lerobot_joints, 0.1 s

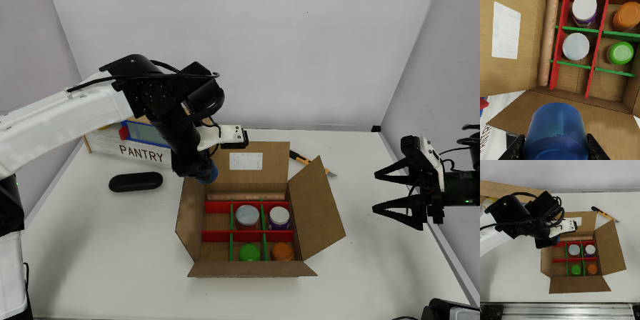R joints -11 56 58 -72 -64 -69, 190 -279 274, 30 85 -42, -94 33 0, 85. L joints -53 110 119 -77 -4 28, 267 60 251, 28 -25 -93, -95 -19 -24, 51. Camera -183 -18 678, 74 0 -67, 2 -100 2
{"right_j1.pos": -10.6, "right_j2.pos": 56.0, "right_j3.pos": 57.5, "right_j4.pos": -72.0, "right_j5.pos": -63.6, "right_j6.pos": -68.8, "right_grip.pos": 90, "left_j1.pos": -53.4, "left_j2.pos": 109.6, "left_j3.pos": 119.0, "left_j4.pos": -77.5, "left_j5.pos": -4.0, "left_j6.pos": 28.2, "left_grip.pos": 54}

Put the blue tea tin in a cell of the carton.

{"right_j1.pos": -10.6, "right_j2.pos": 56.0, "right_j3.pos": 57.5, "right_j4.pos": -72.0, "right_j5.pos": -63.6, "right_j6.pos": -68.8, "right_grip.pos": 91, "left_j1.pos": -56.3, "left_j2.pos": 114.2, "left_j3.pos": 119.9, "left_j4.pos": -80.0, "left_j5.pos": -1.1, "left_j6.pos": 27.5, "left_grip.pos": 37}
